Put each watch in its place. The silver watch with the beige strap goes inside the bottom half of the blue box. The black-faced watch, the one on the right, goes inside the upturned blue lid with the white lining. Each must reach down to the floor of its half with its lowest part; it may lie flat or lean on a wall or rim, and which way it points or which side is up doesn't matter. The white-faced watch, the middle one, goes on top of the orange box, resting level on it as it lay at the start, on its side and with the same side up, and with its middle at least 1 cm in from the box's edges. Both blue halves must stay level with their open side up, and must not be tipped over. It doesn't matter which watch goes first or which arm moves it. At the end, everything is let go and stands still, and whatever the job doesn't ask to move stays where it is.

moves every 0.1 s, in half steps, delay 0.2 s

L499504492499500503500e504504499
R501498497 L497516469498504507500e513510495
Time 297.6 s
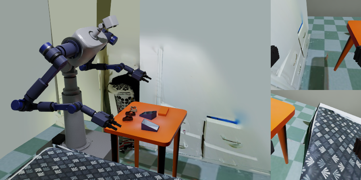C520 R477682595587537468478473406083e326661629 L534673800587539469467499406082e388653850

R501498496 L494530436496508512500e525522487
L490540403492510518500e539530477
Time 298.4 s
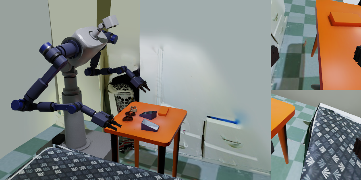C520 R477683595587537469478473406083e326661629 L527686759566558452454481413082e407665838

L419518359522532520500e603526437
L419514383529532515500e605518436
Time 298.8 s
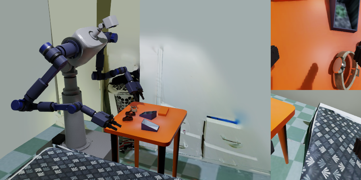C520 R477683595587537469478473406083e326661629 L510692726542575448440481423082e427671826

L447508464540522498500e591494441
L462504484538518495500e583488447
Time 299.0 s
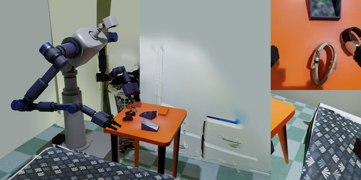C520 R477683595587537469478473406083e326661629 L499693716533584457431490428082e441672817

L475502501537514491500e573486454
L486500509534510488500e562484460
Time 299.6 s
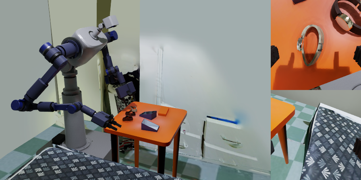C520 R477683595587537469478473406083e326661629 L493693716537591482424519438082e459668805

L501502504
L499504504
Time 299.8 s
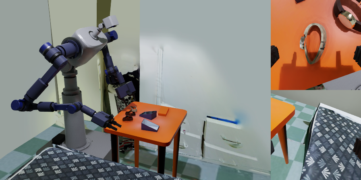C520 R477683595587537469478473406083e326661629 L493693716538591485424522439082e461668804

L499504504
L499504504
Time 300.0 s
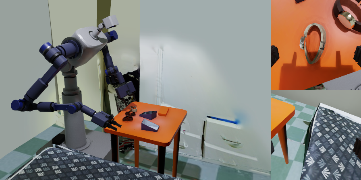C520 R477683595587537469478473406083e326661629 L493693716538591485424522439082e461668803

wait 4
L507508502507502512480
L514514503512502528480
L515514501512502534490
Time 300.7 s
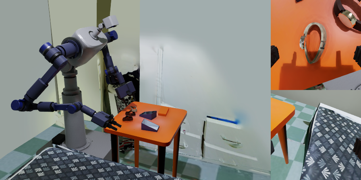C520 R477683595587537469478473406083e326661629 L493694717536592486423521440077e461667803

L516516498512502534500
L515518499512502532500
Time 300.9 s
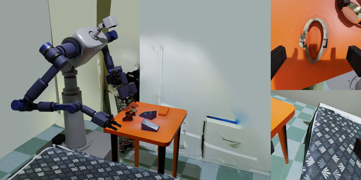C520 R477683595587537469478473406083e326661629 L494695717525596491420515442065e463666800

L513518500512502532500
L508520499508502521500
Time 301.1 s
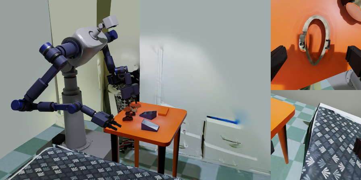C520 R477683595587537469478473406083e326661629 L496698717510599496418506443064e467664795

L506520498502500506500
L502522499
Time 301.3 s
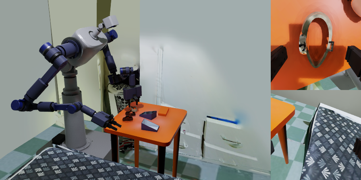C520 R477683595587537469478473406083e326661629 L497700718502600499417502444064e468662793

L500526500
L498524501
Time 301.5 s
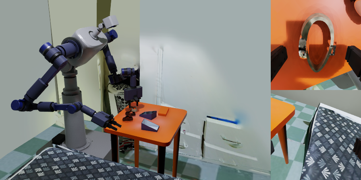C520 R477683595587537469478473406083e326661629 L497702717501600500417501444064e469662792

L499522503
L501512502500500500465
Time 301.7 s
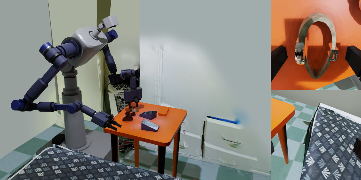C520 R477683595587537469478473406083e326661629 L497704717501600500417500444064e468663793

L500502500500500500465
L500500500500500500477
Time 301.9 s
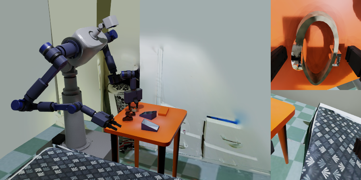C520 R477683595587537469478473406083e326661629 L497706717501600500417500444057e468663794

L500500500500500500492
L500500500500500500492
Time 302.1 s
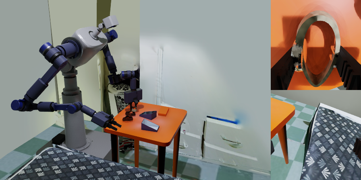C520 R477683595587537469478473406083e326661629 L497706717501600500417500444037e468663794

L500500500500500500492
L500460500
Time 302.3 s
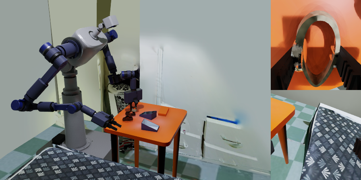C520 R477683595587537469478473406083e326661629 L497706717501600500417500444037e468663794

L500422500
L501408496
L501408497
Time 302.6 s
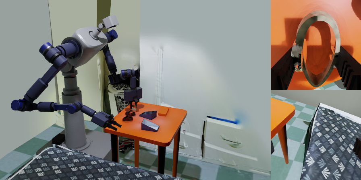C520 R477683595587537469478473406083e326661629 L497699718501600500417501444037e469662792

L501446497
L499486498
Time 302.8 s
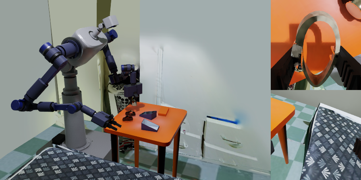C520 R477683595587537469478473406083e326661629 L497692718501600500417501444037e470660789

hold
hold
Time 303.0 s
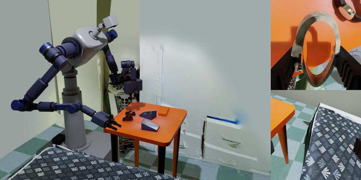C520 R477683595587537469478473406083e326661629 L497687717501600500417501444037e471659787

L505502490e509494497
L515508465e529482487
L529512440500496500490e555464476
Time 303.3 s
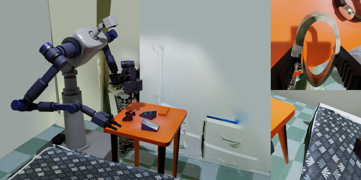C520 R477683595587537469478473406083e326661629 L497687717501600500417501444037e472659787

L545514426500490500490e573444467
L561512422503484501490e584430461
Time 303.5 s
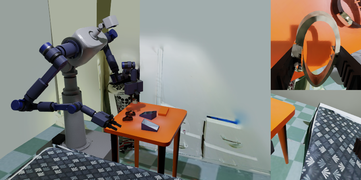C520 R477683595587537469478473406083e326661629 L499689712500600500418500443037e476656785

L574508428502478499490e583418459
L586500439499472498490e576416464
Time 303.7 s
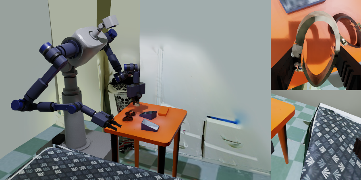C520 R477683595587537469478473406083e326661629 L504691704500600501421500439037e483650782

L585492454497470499490e562422471
L578486468497472499490e547434477
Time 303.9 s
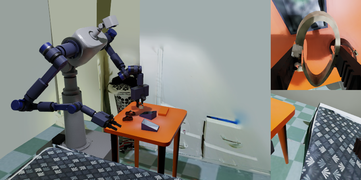C520 R477683595587537469478473406083e326661629 L512692697499600501427500432037e492642778

L550490484499482498490e527458486
L521494492499494498490e511482494
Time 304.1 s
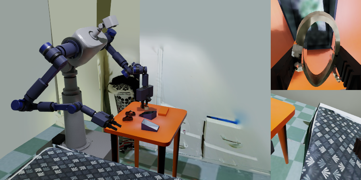C520 R477683595587537469478473406083e326661629 L521691693499600500435500424037e498634775

L504498499
hold
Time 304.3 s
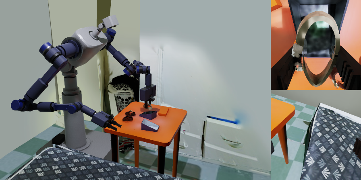C520 R477683595587537469478473406083e326661629 L525690691500600500439500421037e500630774

hold
hold
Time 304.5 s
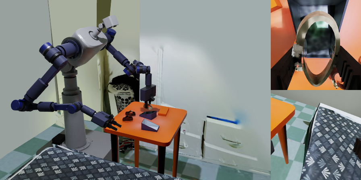C520 R477683595587537469478473406083e326661629 L525690691500600500439500421037e500630774

L500510500
L498520501
L498526501501502502490
L498526501
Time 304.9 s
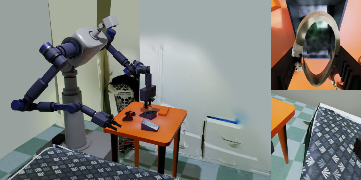C520 R477683595587537469478473406083e326661629 L525691691500600499439500421037e500630774

L500524500
L499526498
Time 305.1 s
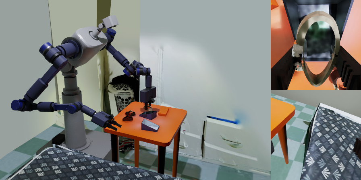C520 R477683595587537469478473406083e326661629 L525694691500600500439500421037e499631774

L500526500
L498526501
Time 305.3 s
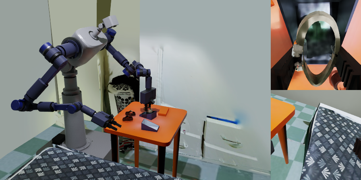C520 R477683595587537469478473406083e326661629 L525697691499600500439499421037e499632774

L498524501
L500526500
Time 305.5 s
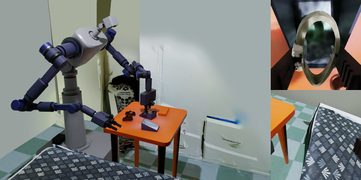C520 R477683595587537469478473406083e326661629 L525700691499600500439499421037e498632773

L500522500
L500520500
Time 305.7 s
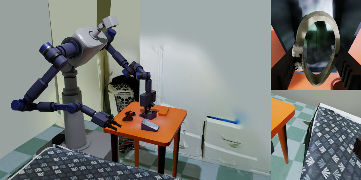C520 R477683595587537469478473406083e326661629 L525702691499600500439499421037e497633773

L501510502500500500514
L500502500500500500509
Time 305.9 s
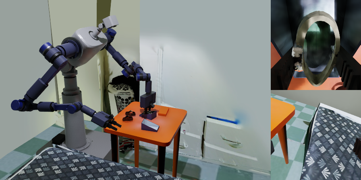C520 R477683595587537469478473406083e326661629 L525705691499600500439499421037e497633773

hold
hold
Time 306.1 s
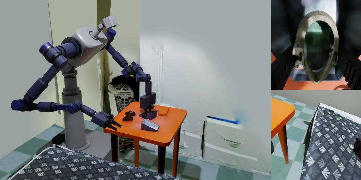C520 R477683595587537469478473406083e326661629 L525705691499600500439499421045e496634773

hold
hold
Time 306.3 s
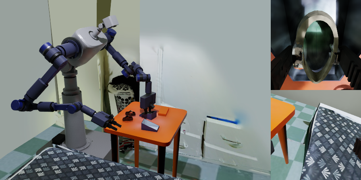C520 R477683595587537469478473406083e326661629 L525705691499600500439499421046e496634773

hold
L500462500
L500424500
L502410499500500500517
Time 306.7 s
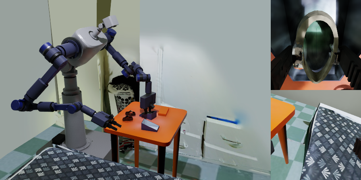C520 R477683595587537469478473406083e326661629 L525704691499600500438499421046e497633773

L503410501500500500517
L502450499499500498507
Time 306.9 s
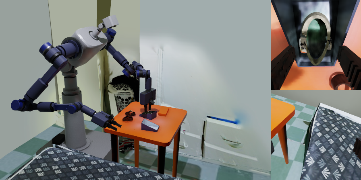C520 R477683595587537469478473406083e326661629 L524695691499600500438500421051e499631773

L502486499
hold
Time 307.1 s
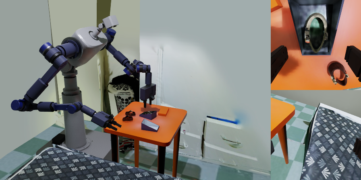C520 R477683595587537469478473406083e326661629 L524687691499600500438500421062e501629773

hold
hold
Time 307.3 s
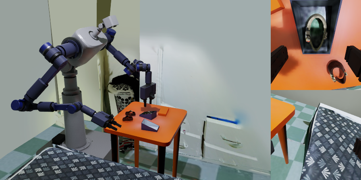C520 R477683595587537469478473406083e326661629 L525686691500600500438500421062e501629773

L491504499500498500500e493506498
L467516502502490499500e478524499
L438528505503480501500e458546501
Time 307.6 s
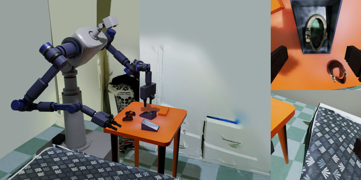C520 R477683595587537469478473406083e326661629 L524686691500600500439500421062e501629773

L415532507503472501500e437562502
L403532510500466500500e420570503
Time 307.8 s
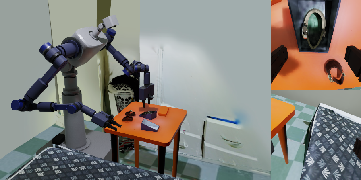C520 R477683595587537469478473406083e326661629 L520688691500600501443501418062e498632773

L400526513500460500500e413570506
L406518517498458501500e412562509
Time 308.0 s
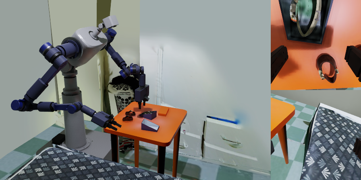C520 R477683595587537469478473406083e326661629 L511691692500600501454501411062e491639773

L421510518498460501500e418552509
L440506517498466501500e433536508
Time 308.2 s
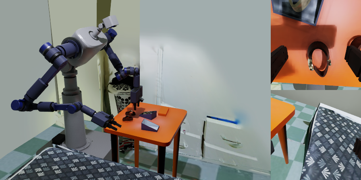C520 R477683595587537469478473406083e326661629 L501694694501600501469501405062e482646774

L464504511498480501500e459522504
L487502505501494502500e484508502
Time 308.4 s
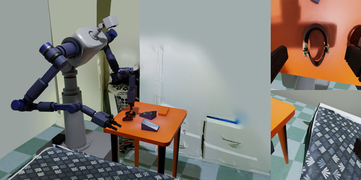C520 R477683595587537469478473406083e326661629 L494694696500600500483500401062e474651775

hold
hold
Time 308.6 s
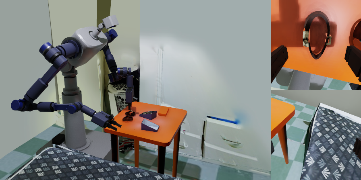C520 R477683595587537469478473406083e326661629 L491695696500600500489500401062e470652775

hold
hold
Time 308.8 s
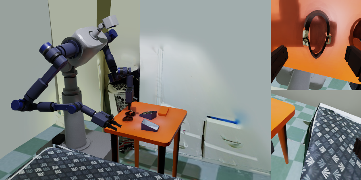C520 R477683595587537469478473406083e326661629 L491695696500600500489500401062e470652775

L504510499
L508520499
L506522500498502501500
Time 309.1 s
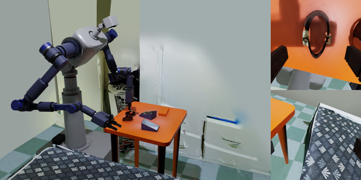C520 R477683595587537469478473406083e326661629 L491695696499600500489500401062e470652775

L504522501
L504526501e517502513
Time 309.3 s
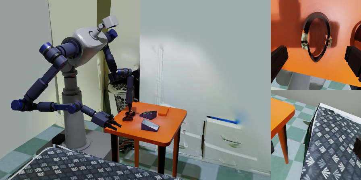C520 R477683595587537469478473406083e326661629 L492697696499600500489500401062e470653776

L502526499e519500512
L503524501
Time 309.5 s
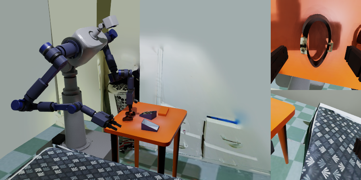C520 R477683595587537469478473406083e326661629 L492700696499600499488499401062e471653777

L500524500
L500520500
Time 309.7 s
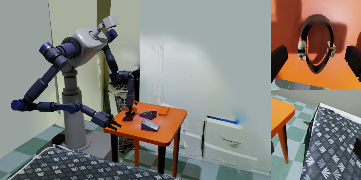C520 R477683595587537469478473406083e326661629 L492702696499600499488499401062e472653778

L500518500
L500510500500500500466
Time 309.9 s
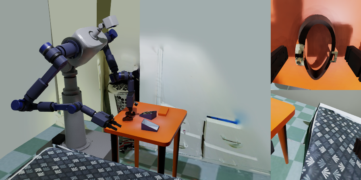C520 R477683595587537469478473406083e326661629 L492704696499600499488499401062e472654778

L500504500500500500466
L500500500500500500479
